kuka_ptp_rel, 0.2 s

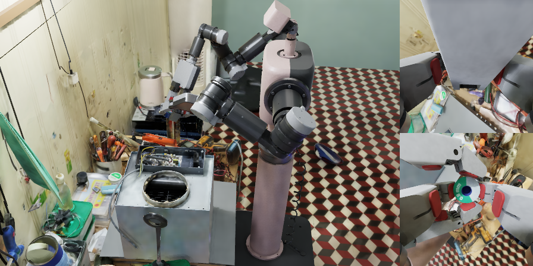R joints -41 100 -136 102 32 -106 -145, 491 -74 294, 31 43 -85, 55 -81 -21, 50. L joints -30 100 42 -103 -29 37 -91, 498 -99 304, 63 -52 -58, -77 -42 -47, 47. Camera 123 1552 1344, 12 -82 -56, -99 -14 0

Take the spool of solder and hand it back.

R: GRIP(48.7)
L: PTP_REL {A1 -0.34, A2 -0.37, A3 0.14, A4 0.33, A5 -0.18, A6 -1.12, A7 0.72}
L: GRIP(80.7)
